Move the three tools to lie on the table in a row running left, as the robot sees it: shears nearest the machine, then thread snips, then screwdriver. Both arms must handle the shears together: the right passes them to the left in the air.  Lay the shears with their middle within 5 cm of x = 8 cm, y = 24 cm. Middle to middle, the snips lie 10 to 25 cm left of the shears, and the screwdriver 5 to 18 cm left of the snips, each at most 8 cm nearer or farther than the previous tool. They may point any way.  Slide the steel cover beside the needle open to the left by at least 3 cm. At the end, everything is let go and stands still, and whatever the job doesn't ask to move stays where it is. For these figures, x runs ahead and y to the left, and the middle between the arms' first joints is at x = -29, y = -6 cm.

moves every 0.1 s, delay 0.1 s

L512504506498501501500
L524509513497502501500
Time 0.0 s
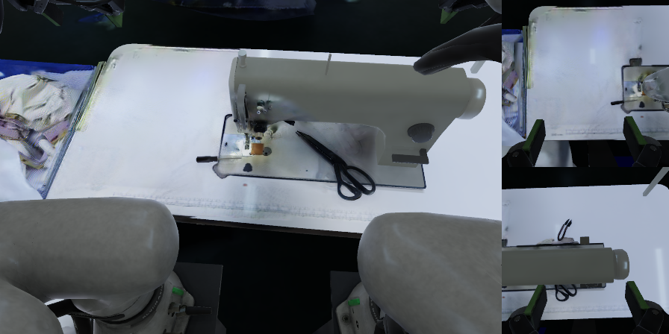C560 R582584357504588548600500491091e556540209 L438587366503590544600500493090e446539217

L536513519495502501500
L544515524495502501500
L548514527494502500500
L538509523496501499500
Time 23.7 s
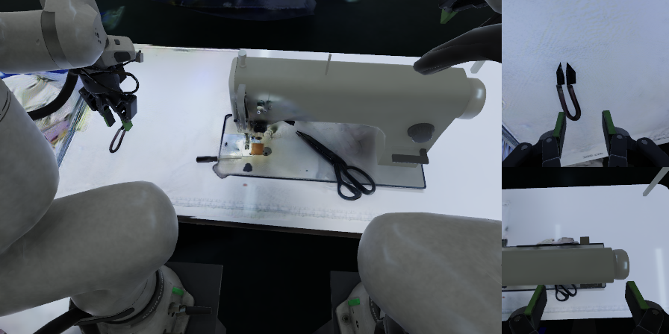C560 R582584357504588548600500491091e556540209 L419668377501599483593493464046e438520308

L533499488503523486500
L533499490505523486500
L533498491506523486500
L532498492508523487500
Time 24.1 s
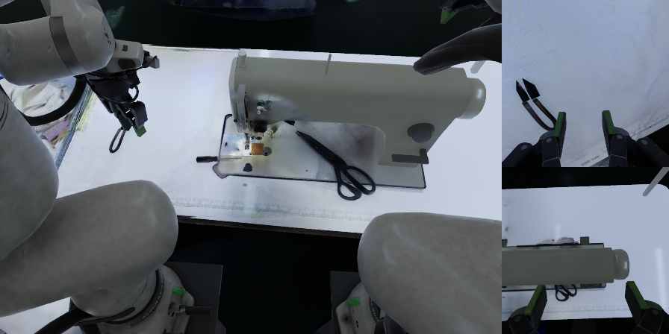C560 R582584357504588548600500491091e556540209 L429668373510598484580482443046e440518305

L531497492509522487495
L531496492510522488495
L531495492510522488500
L531494491511522489500
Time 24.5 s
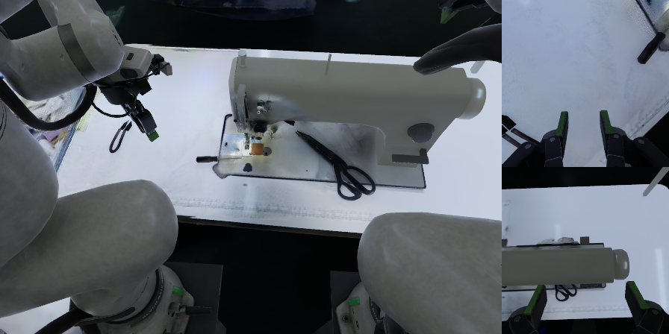C560 R582584357504588548600500491091e556540209 L439668369520597487562477425041e442517301

L531493491512522489500
L531493491513522490500
L531492490513522490500
L532492489514522491500
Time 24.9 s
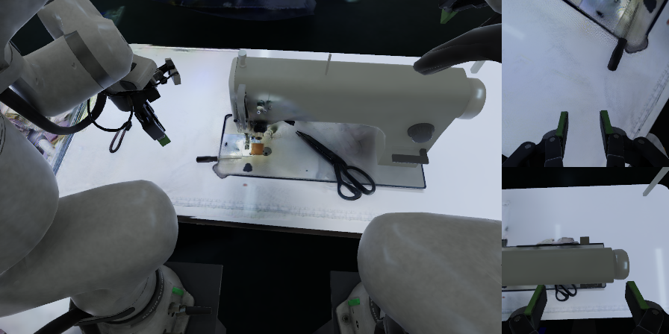C560 R582584357504588548600500491091e556540209 L448666366529595491540479411041e445515296

L532493489515521492500
L530493489514519493500
L523495492512514495500
L518499494510511496500
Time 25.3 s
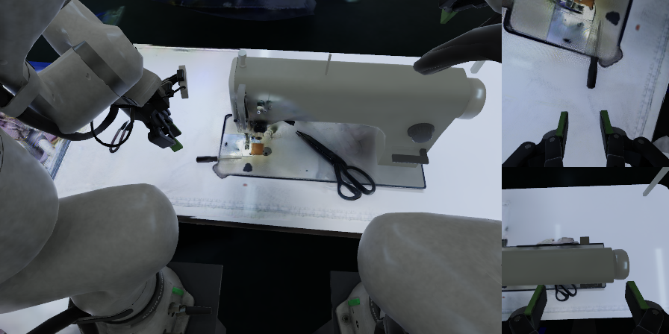C560 R582584357504588548600500491091e556540209 L457665361536593496519488403041e448514291

L515503497508508498500
L514506498507506498500
L513506500506505499500
L512506501505504499500
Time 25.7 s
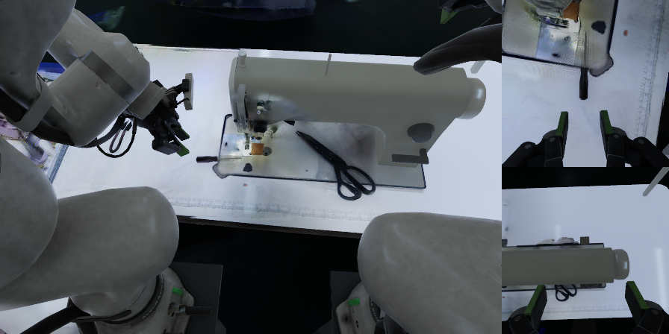C560 R582584357504588548600500491091e556540209 L461665359539592499510494401041e449514289

L511506501504504499500
L511506502504503499500
L511507502504503499500
L509507503503502500500
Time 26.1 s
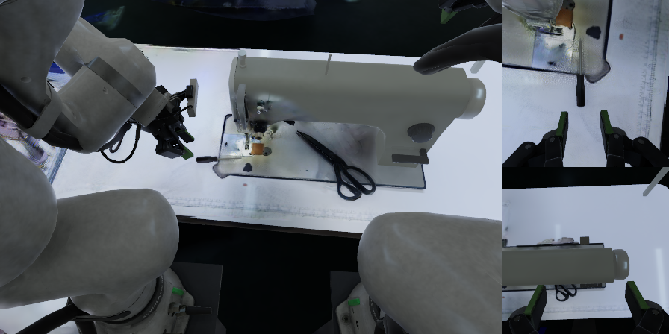C560 R582584357504588548600500491091e556540209 L463666358540592500506497400041e449514289

L506506503
L504505504
L503504505
L503504505
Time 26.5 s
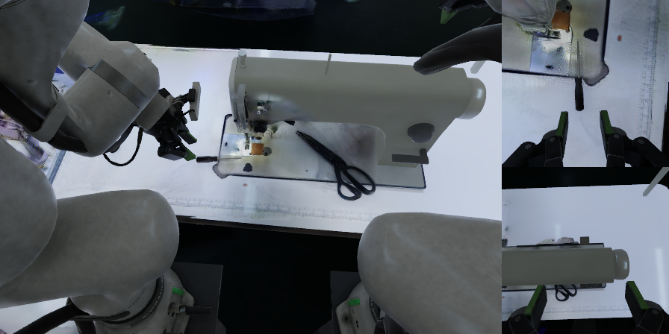C560 R582584357504588548600500491091e556540209 L464666357541591501504499400041e450514289

L503504505
L503504505
L502503504
L502501505
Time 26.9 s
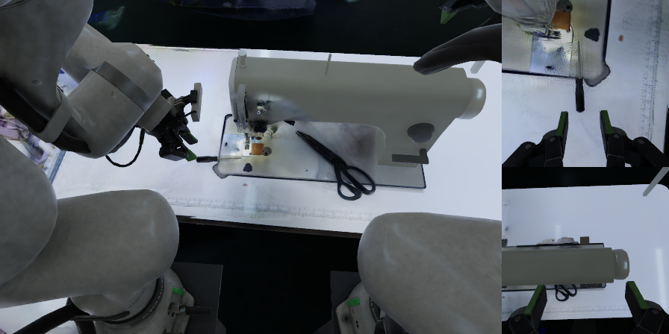C560 R582584357504588548600500491091e556540209 L465667357540592502504500400041e450514290

L501500505
L500499504
L500499502
hold
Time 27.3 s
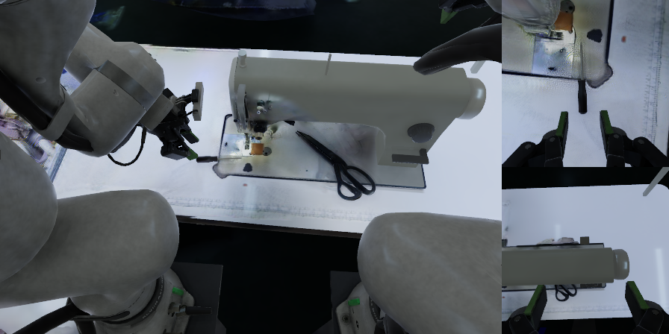C560 R582584357504588548600500491091e556540209 L465668358540592502504500400041e450514291

hold
hold
L504509500
L507516501
L509521502500499500500
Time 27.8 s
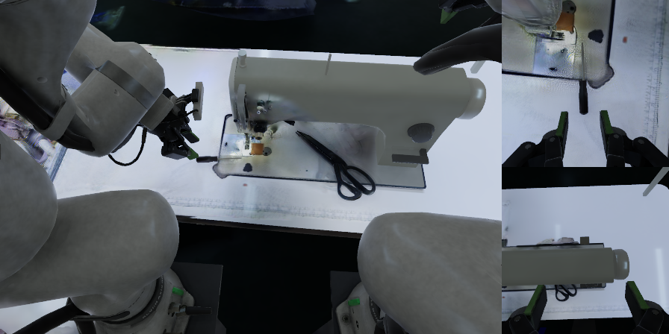C560 R582584357504588548600500491091e556540209 L466668359541591502505500400041e450514292

L510523502
L509519502
L508516502
L507513502
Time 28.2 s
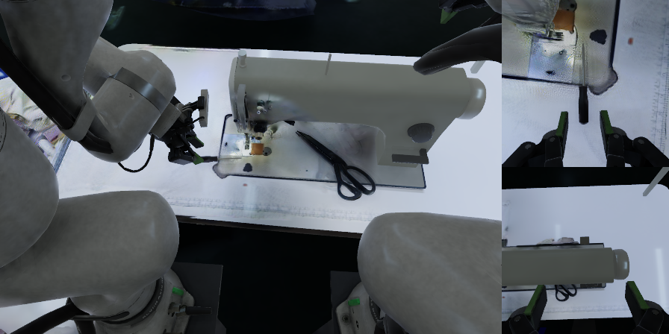C560 R582584357504588548600500491091e556540209 L468674359541591503506500400041e449516299

L507511502
L507510502
L506509501
L505508501
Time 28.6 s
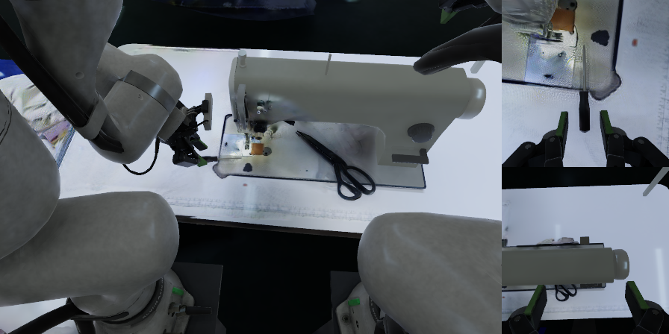C560 R582584357504588548600500491091e556540209 L469677359541591502506500400041e449517304

L503508501
L502506501
L502504501
L502502501
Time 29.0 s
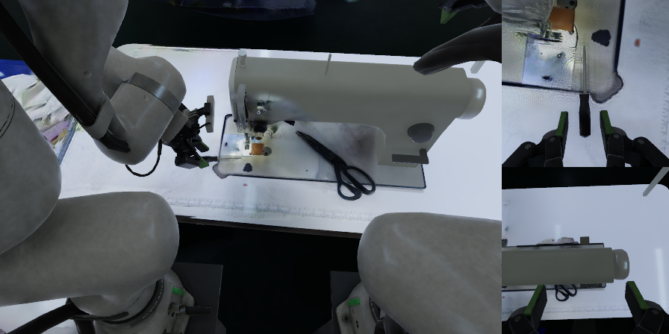C560 R582584357504588548600500491091e556540209 L470679359541591502506500400041e449518306

hold
hold
hold
hold
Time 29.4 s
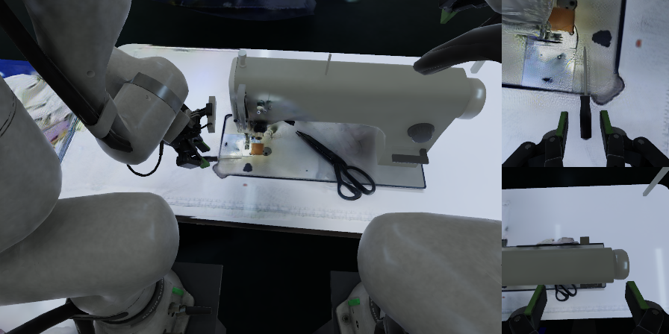C560 R582584357504588548600500491091e556540209 L471679359541591502505500400041e449519307

hold
hold
hold
L499500499500499500460
L499500499500499500460
